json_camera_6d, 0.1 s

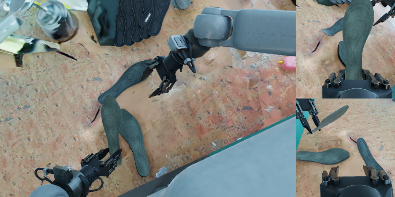R -4 -34 1041, -54 50 68, -42 -86 29, 64. L -105 160 1016, 44 -36 82, 89 7 -45, 41. Camera 1130, 0 -23 -97
{"right": {"position": [-0.004, -0.034, 1.041], "rotation": [-0.727, 0.124, -0.675, -0.420, -0.859, 0.295], "gripper": 0.064}, "left": {"position": [-0.105, 0.160, 1.016], "rotation": [-0.109, -0.930, -0.352, 0.890, 0.067, -0.452], "gripper": 0.041}}

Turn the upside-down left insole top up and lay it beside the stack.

{"right": {"position": [-0.009, -0.045, 1.048], "rotation": [-0.761, 0.196, -0.619, -0.438, -0.859, 0.266], "gripper": 0.065}, "left": {"position": [-0.103, 0.170, 1.017], "rotation": [-0.144, -0.951, -0.275, 0.910, -0.019, -0.414], "gripper": 0.021}}
